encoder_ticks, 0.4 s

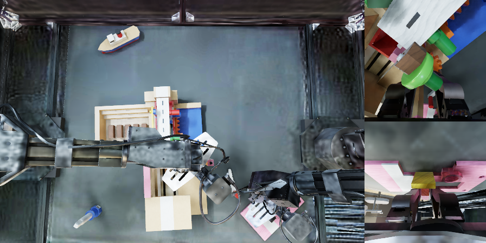R joints 16 16 42 45 63 -149, -192 -282 23, -53 -47 -71, 67 -74 -1, 12. L joints -1 26 -7 -8 62 43, -38 -28 92, -13 -14 -98, 73 -68 0, 19. Camera 0 1 699, 12 0 -99, 1 -100 0
2228,2225,2531,2563,2763,357,12,2035,2346,1968,1952,2755,2542,19

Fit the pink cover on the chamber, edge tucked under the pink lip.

2228,2225,2531,2563,2763,357,0,2035,2348,1975,1952,2746,2543,0
